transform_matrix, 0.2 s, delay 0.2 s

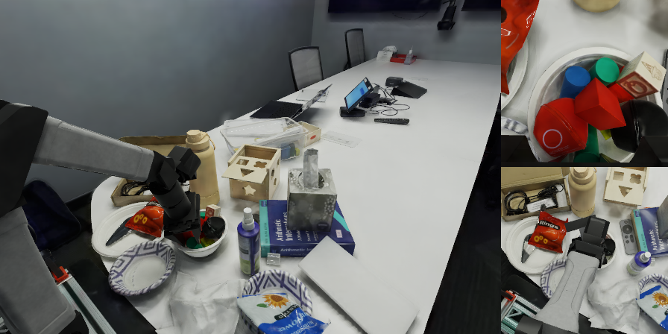R 307 63 67, 31 15 -94, 71 -69 13, 35. Camera 60 -347 558, 65 55 -52, 63 -78 -3
matrix: 0.632 0.711 0.309 0.307 0.707 -0.692 0.147 0.063 0.318 0.126 -0.940 0.067; gripper: 0.035

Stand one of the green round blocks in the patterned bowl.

matrix: 0.626 0.707 0.329 0.311 0.705 -0.694 0.148 0.063 0.333 0.139 -0.933 0.066; gripper: 0.036
